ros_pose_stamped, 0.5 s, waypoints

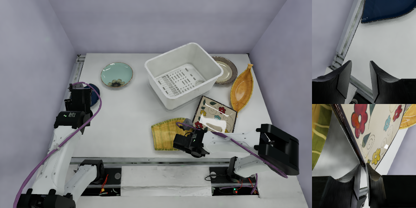R 169 -219 52, 67 -39 -63, 41 -51 76, 9. L 229 397 167, 52 55 -65, 39 -83 -40, 34. Camera -115 46 863, 50 -1 -87, -1 -100 0
right_pose: {position: {x: 0.1689, y: -0.2189, z: 0.0523}, orientation: {x: 0.831, y: 0.352, z: 0.257, w: 0.346}}
right_gripper: {position: 0.0094}
left_pose: {position: {x: 0.2294, y: 0.3967, z: 0.1667}, orientation: {x: -0.901, y: -0.123, z: -0.323, w: 0.263}}
left_gripper: {position: 0.0341}

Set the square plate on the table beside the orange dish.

right_pose: {position: {x: 0.1676, y: -0.2070, z: 0.0237}, orientation: {x: 0.878, y: 0.330, z: 0.253, w: 0.237}}
right_gripper: {position: 0.0216}
left_pose: {position: {x: 0.2294, y: 0.3967, z: 0.1666}, orientation: {x: -0.901, y: -0.123, z: -0.324, w: 0.263}}
left_gripper: {position: 0.0338}
